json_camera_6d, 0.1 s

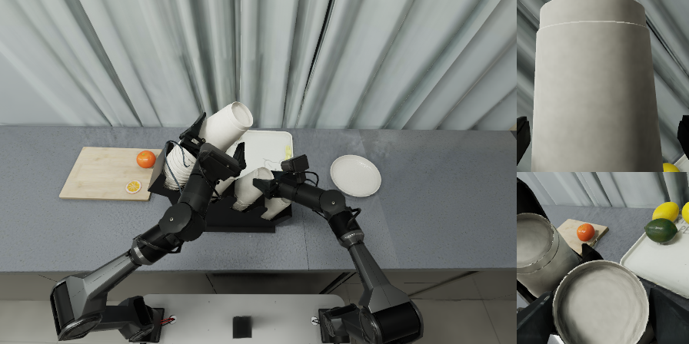R 17 18 768, -77 -28 58, 64 -28 71, 63. L -82 -87 610, 25 -85 46, 70 49 52, 104. Camera 883, 3 -56 -83
{"right": {"position": [0.017, 0.018, 0.768], "rotation": [0.039, -0.919, -0.393, 0.642, -0.278, 0.714], "gripper": 0.063}, "left": {"position": [-0.082, -0.087, 0.610], "rotation": [0.665, -0.195, -0.721, 0.703, 0.489, 0.517], "gripper": 0.104}}

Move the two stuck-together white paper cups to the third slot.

{"right": {"position": [0.010, 0.026, 0.779], "rotation": [0.024, -0.922, -0.387, 0.647, -0.281, 0.709], "gripper": 0.053}, "left": {"position": [-0.083, -0.089, 0.601], "rotation": [0.643, -0.194, -0.741, 0.718, 0.491, 0.494], "gripper": 0.105}}
